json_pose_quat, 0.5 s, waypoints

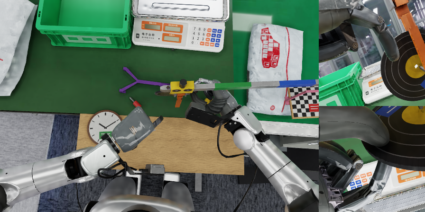R 419 -101 155, 10 77 -63, 99 1 17, 3, tips 60 147 90, 64 134 128, 26 100 80, 22 99 84, 8 124 87. L 305 10 163, 54 -28 -79, -52 63 -58, 67, tips 47 -114 134, 25 -157 151, -11 -109 87, -17 -112 85, -26 -133 88. Camera 209 -22 908, 20 2 -98, 9 -100 0
{"right": {"position": [0.419, -0.101, 0.155], "rotation": [0.247, -0.609, -0.667, -0.351], "gripper": 0.003, "thumb": [0.060, 0.147, 0.090], "index": [0.064, 0.134, 0.128], "middle": [0.026, 0.100, 0.080], "ring": [0.022, 0.099, 0.084], "little": [0.008, 0.124, 0.087]}, "left": {"position": [0.305, 0.010, 0.163], "rotation": [0.211, -0.355, 0.877, -0.243], "gripper": 0.067, "thumb": [0.047, -0.114, 0.134], "index": [0.025, -0.157, 0.151], "middle": [-0.011, -0.109, 0.087], "ring": [-0.017, -0.112, 0.085], "little": [-0.026, -0.133, 0.088]}}

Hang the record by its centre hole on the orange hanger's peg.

{"right": {"position": [0.407, -0.105, 0.151], "rotation": [0.250, -0.611, -0.665, -0.349], "gripper": 0.000}, "left": {"position": [0.305, 0.011, 0.163], "gripper": 0.070, "index": [0.025, -0.156, 0.151]}}
